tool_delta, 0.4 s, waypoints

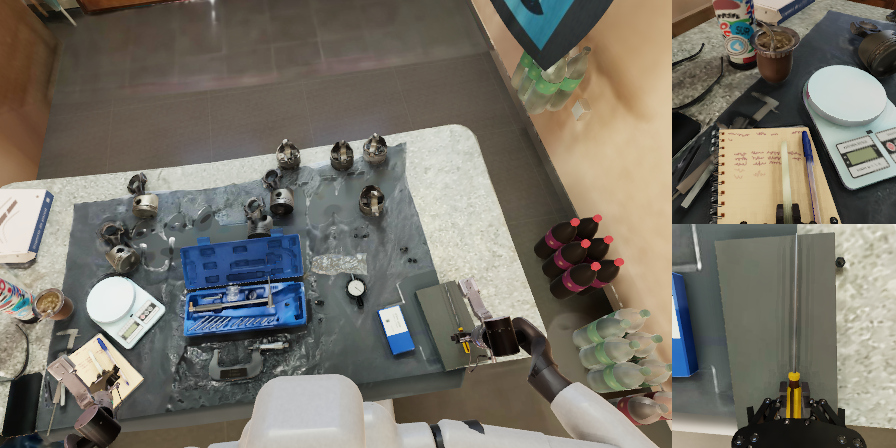R 338 1197 247, -5 97 22, 98 1 21, 15. L -670 1222 143, -47 71 53, 75 0 66, 9. Camera 1264, -1 89 45, 100 2 0

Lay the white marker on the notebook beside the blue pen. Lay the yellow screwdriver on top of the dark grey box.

R499502500500500500485 L500500500500500500491
